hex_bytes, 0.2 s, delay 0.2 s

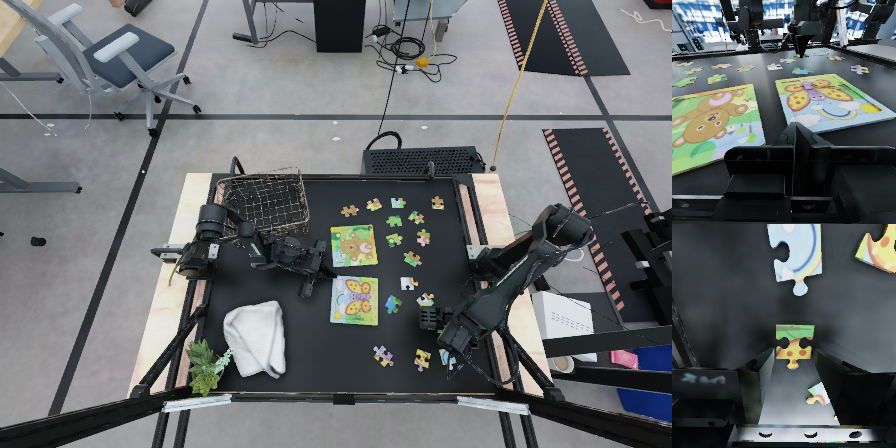R 330 897 82, 0 100 0, -100 0 8, 46. L -12 896 223, 90 36 -25, -27 1 -96, 0. Camera 910, 0 91 42, 100 0 0

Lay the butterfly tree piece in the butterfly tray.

80880579F7FB80A7FC8F1800800800800800800FFF
